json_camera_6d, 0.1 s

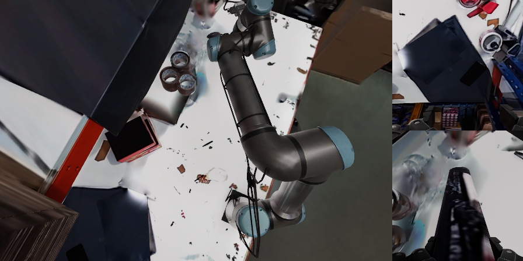R 174 -403 941, -8 -3 100, 96 -28 7, 75. L -294 527 540, -44 3 90, -40 89 -23, 87. Camera 1079, 0 -24 -97
{"right": {"position": [0.174, -0.403, 0.941], "rotation": [-0.279, -0.959, -0.048, 0.957, -0.282, 0.068], "gripper": 0.075}, "left": {"position": [-0.294, 0.527, 0.540], "rotation": [0.805, 0.461, 0.374, -0.403, 0.887, -0.226], "gripper": 0.087}}

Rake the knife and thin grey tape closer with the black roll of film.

{"right": {"position": [0.183, -0.379, 0.929], "rotation": [-0.281, -0.959, -0.026, 0.957, -0.282, 0.068], "gripper": 0.035}, "left": {"position": [-0.294, 0.527, 0.540], "rotation": [0.805, 0.461, 0.374, -0.403, 0.887, -0.226], "gripper": 0.087}}
